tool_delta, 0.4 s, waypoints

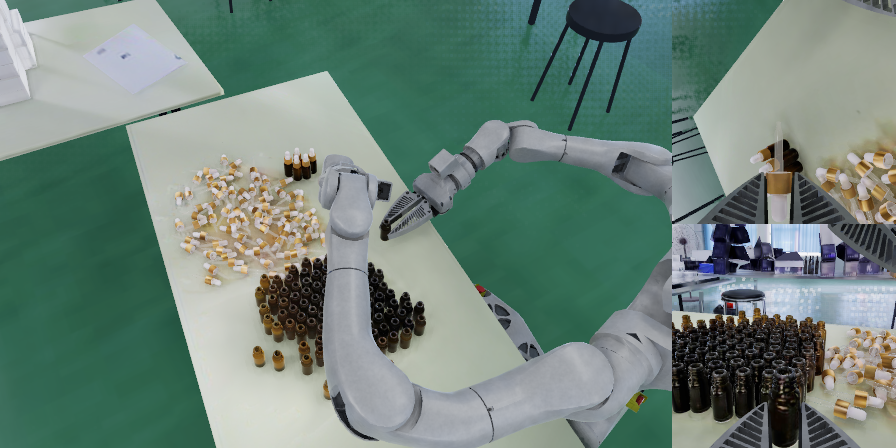R 118 1030 834, -76 26 -60, -62 0 79, 21. L -9 920 895, -10 66 75, -17 73 -67, 18. Camera 1096, 0 77 64, 100 0 0

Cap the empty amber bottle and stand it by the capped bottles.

R509560475478501507489 L526471500519488563495
